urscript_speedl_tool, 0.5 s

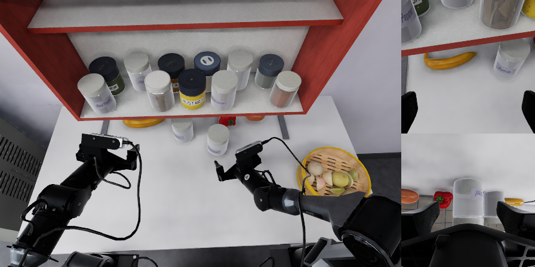R 93 721 325, -35 56 75, -90 0 -43, 98. L -234 553 288, 15 56 81, 98 0 -18, 98. Camera 803, -1 86 51, 100 1 0

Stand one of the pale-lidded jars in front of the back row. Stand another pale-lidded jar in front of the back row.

speedl(in_tool([-0.066, 0.000, 0.110, 0.00, 0.00, 0.00]), a=5) # right
rq_move(0) # right
speedl(in_tool([0.000, 0.000, 0.000, 0.00, 0.00, 0.00]), a=5) # left
rq_move(0) # left
